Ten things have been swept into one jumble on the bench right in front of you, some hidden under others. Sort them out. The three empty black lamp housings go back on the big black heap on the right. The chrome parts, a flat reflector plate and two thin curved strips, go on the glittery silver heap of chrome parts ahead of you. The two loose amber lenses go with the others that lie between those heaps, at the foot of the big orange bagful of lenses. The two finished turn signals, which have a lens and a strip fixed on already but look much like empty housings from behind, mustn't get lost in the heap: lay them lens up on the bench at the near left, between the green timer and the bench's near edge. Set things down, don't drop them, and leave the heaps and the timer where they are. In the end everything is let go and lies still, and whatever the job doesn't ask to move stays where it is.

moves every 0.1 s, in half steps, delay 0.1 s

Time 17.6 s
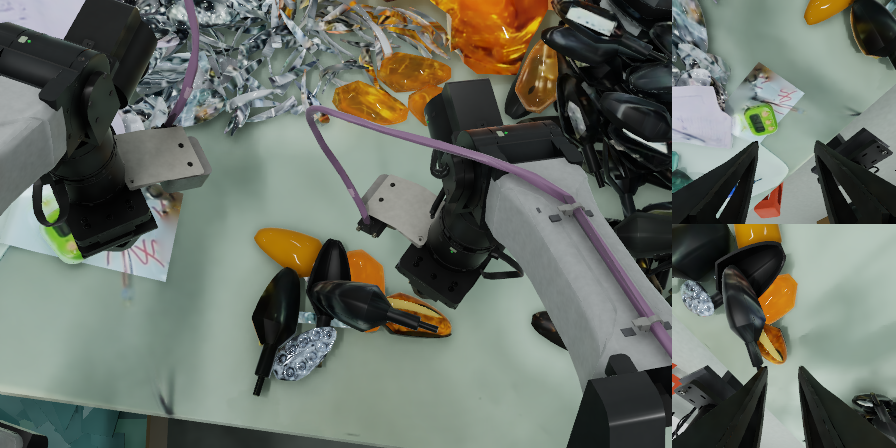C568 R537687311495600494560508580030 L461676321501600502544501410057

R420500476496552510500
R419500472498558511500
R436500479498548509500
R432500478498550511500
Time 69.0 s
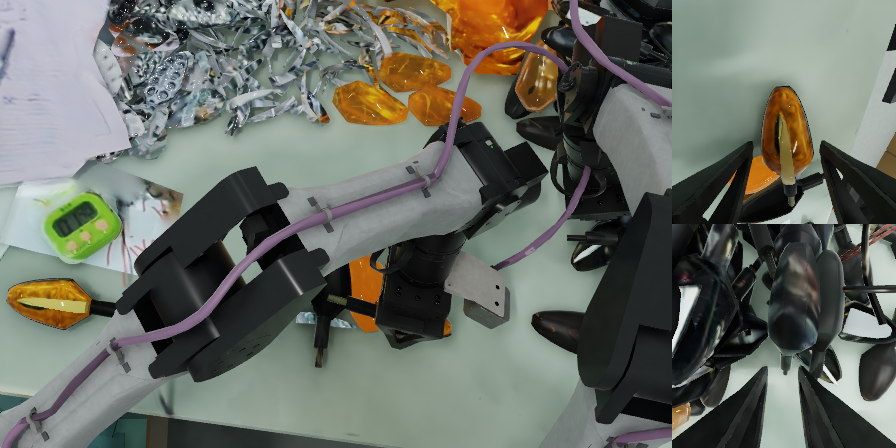C568 R593694338540592499498500400030 L536702306497596471479471407069

hold
hold
L499500502500502500476
L499500502500502500476
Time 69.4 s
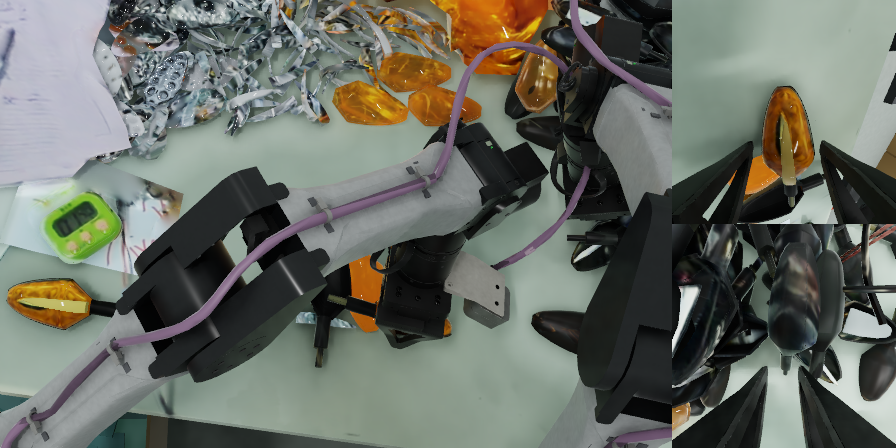C568 R593694338540592499498500400030 L536702306497596471480471406059

L497500500500502500486
L499500502500502500494
L499500502500502500494
L499500502500500500494
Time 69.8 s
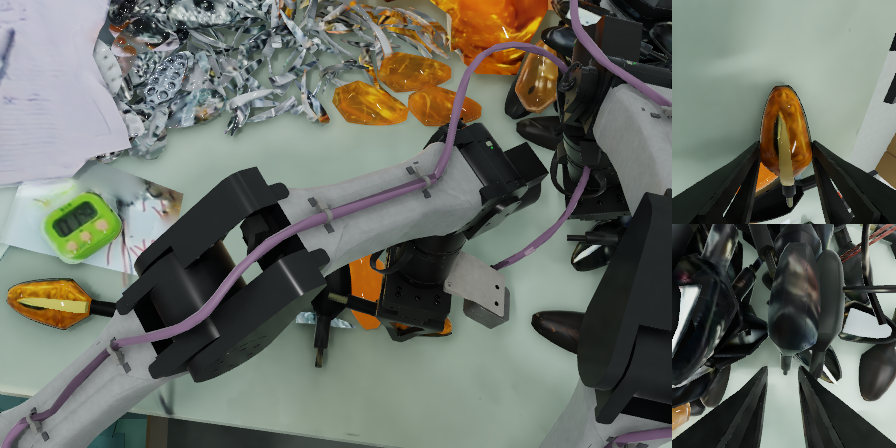C568 R593694338540592499498500400030 L536702306497596471480471406051

L500500500500500500504
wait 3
L497470500500500500490
L494440500
L494436500
L489416498504500495490
L480400496505500494490
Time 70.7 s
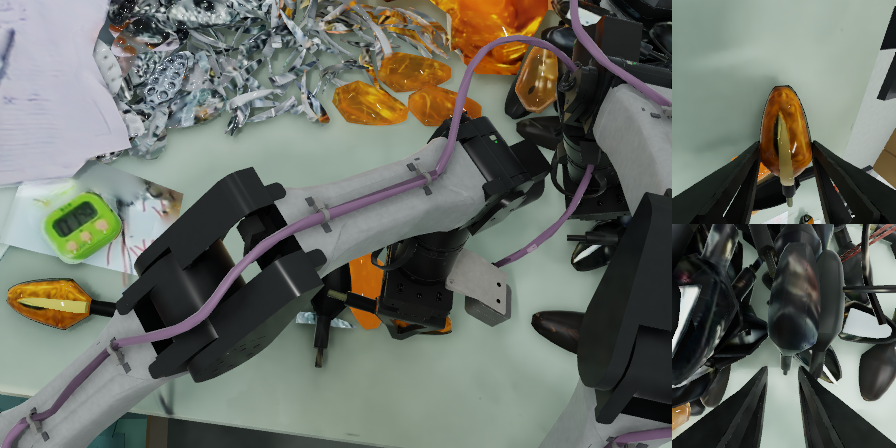C568 R593694338540592499498500400030 L535699306495596471480471407051

L453400491508500491490
L431404488508498488490
L437428487506500490490
R500496500 L440452498509498487490
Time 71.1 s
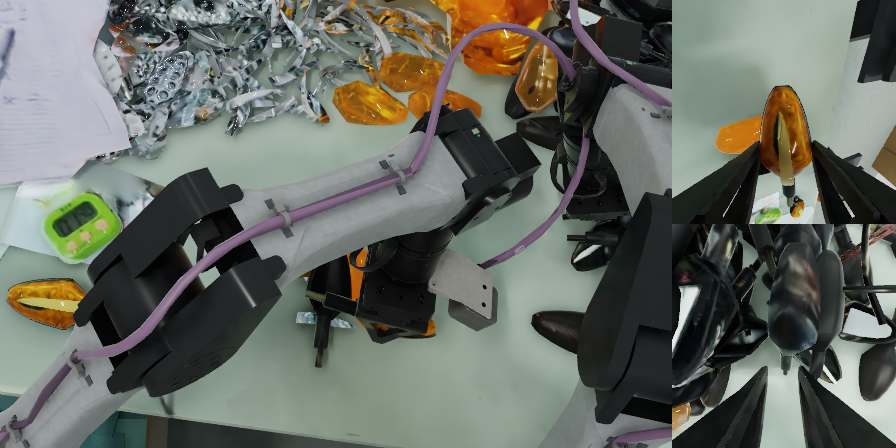C568 R593694338540592499498500400030 L525689302494596472480472406051

R498492499 L441474504510498485490
R497488500 L423482497509500487490
R497486500 L448476505512500484490
R489464498 L452474509514500481490
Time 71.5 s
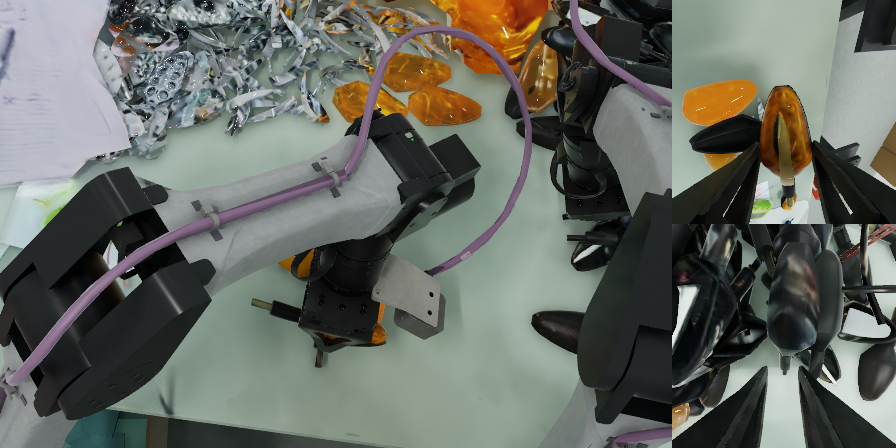C568 R593694338540592499498499400030 L512689300495596473481472406051

R479444497 L449478506514500481490
R474438496 L445482502512500484490
R453438483502492501500 L442482503512500484490
R436448470499484504500 L445484502514502483490
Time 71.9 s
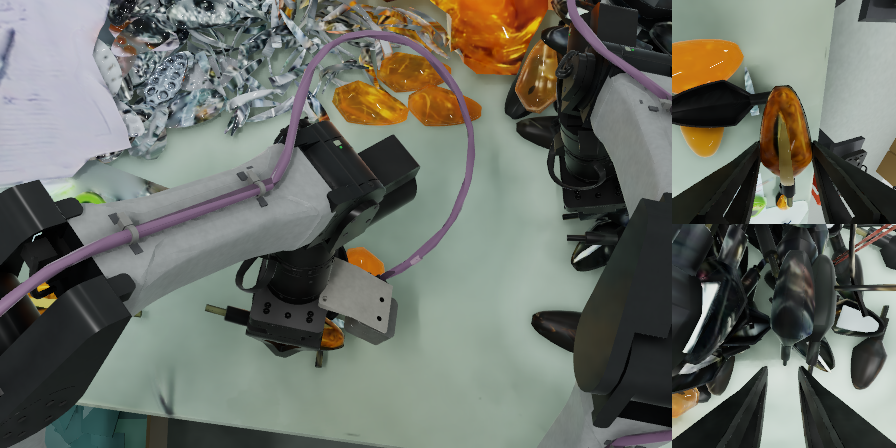C568 R589688338540592499500499400030 L502689299499597476480476405051

R447464470497486503500 L462484504512502486490
R439486460493482505500 L461484506512502486490
R435502456491478508500 L458486506513500485490
R423508449489474509500 L438490499512500486490
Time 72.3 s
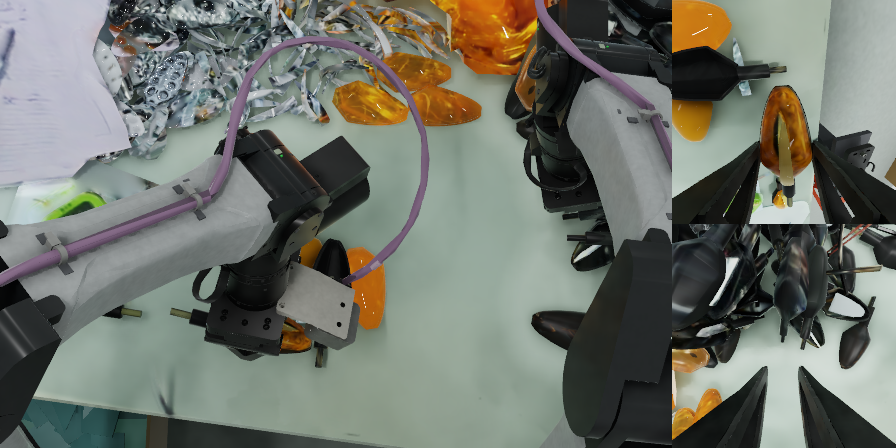C568 R580684335539592502509498400030 L494690297501598479480479404051

R437500463493478508500 L453484502511500488490
R435496465493476508500 L458484503512502486490
R432498462493472508500 L453490502512502486490
R423502454491468508500 L440494496511502488490
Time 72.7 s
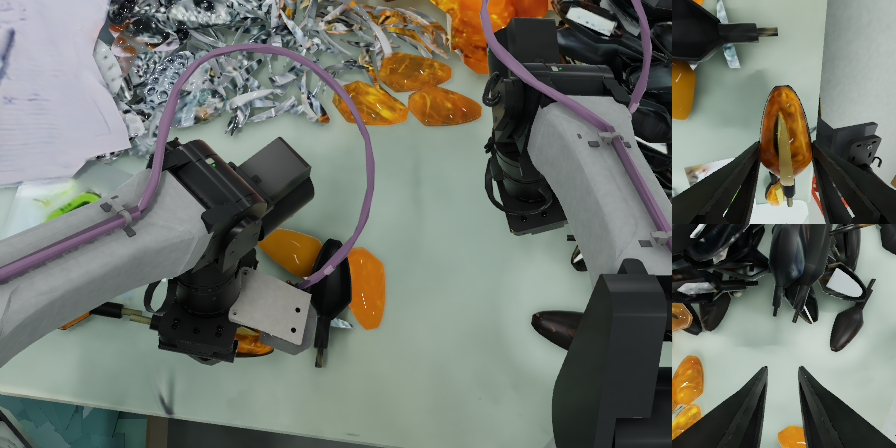C568 R569685330535593504522496403030 L484690296504598481480483404051

R414502452491464511500 L436492497512502486490
R413502454491464511500 L438492499515502486490
R427502455489468509500 L446492498513504488490
R426504454489464509500 L446494498513504488490
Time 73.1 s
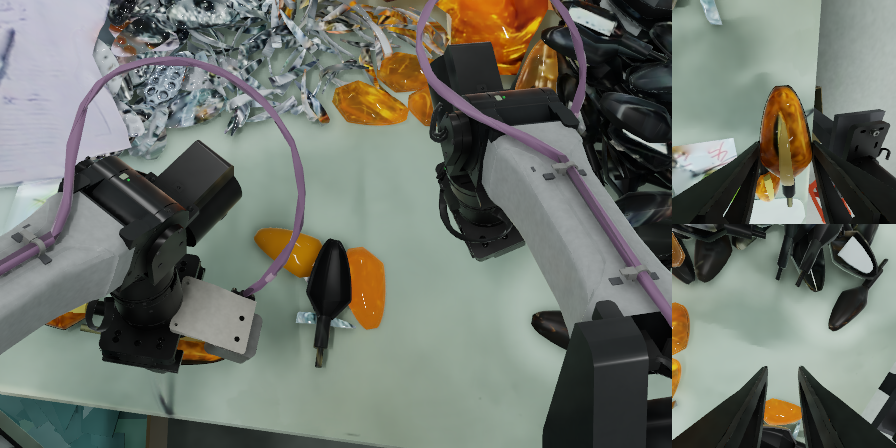C568 R555685325530595507541494409030 L472690294508599485482487403051

R424504453489462509500 L444494497513506488490
R437504456489466509500 L453496496511504491490
R436502458489464509500 L453500496512506489490
R432504457488460511500 L451506495512506489490
